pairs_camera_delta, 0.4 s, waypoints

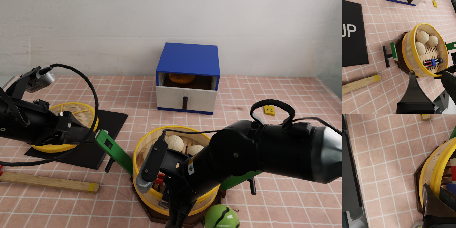R -11 175 412, -45 61 65, 25 -61 75, 7. L -171 42 387, 57 32 76, 82 -10 -57, 44. Camera 510, 1 -74 -67

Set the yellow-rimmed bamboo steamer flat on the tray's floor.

R: position x=-1 y=+17 z=+15 rotation rx=-0.2 ry=+0.5 rz=-0.3 grip=-7 | L: position x=+0 y=+0 z=+0 rotation rx=+0.1 ry=+0.0 rz=+0.0 grip=+1
